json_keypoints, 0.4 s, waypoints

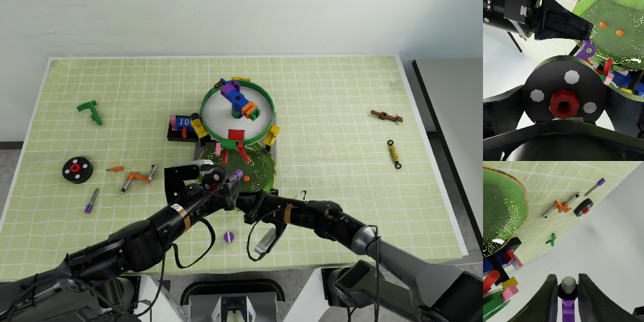R 200 -18 178, 36 84 -41, -61 54 58, 15. L 200 21 278, 60 -54 -58, 16 80 -58, 84. Camera -3 1 868, 41 -4 -91, -4 -100 3
{"right": {"points": [157.4, -118.9, 227.0, 210.9, -27.8, 167.6, 189.9, -9.0, 187.6]}, "left": {"points": [127.7, 86.2, 347.9, 208.2, 62.4, 247.7, 191.4, -20.7, 307.9]}}

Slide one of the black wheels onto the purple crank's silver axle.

{"right": {"points": [157.4, -118.9, 227.0, 206.5, -23.8, 171.8, 194.3, -12.9, 183.4]}, "left": {"points": [134.0, 79.9, 339.5, 211.3, 39.3, 251.4, 201.0, -10.7, 287.8]}}
